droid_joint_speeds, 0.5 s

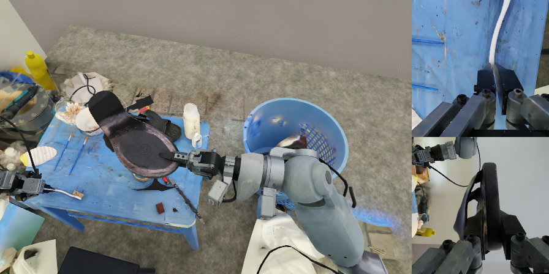R joints -28 67 0 124 -19 27 -46, 331 159 374, 2 100 3, -10 -2 99, 15. L joints 132 -16 -95 -85 -7 -19 74, 314 593 23, 23 -24 -94, -97 -8 -22, 4. Camera 105 36 866, 50 8 -86, 15 -99 0

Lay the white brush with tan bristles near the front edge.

[-0.30, 0.17, -0.28, -0.13, -0.75, 0.01, 0.35, 1.00, 0.18, 0.02, -0.10, 0.00, -0.03, -0.01, -0.07, 1.00]
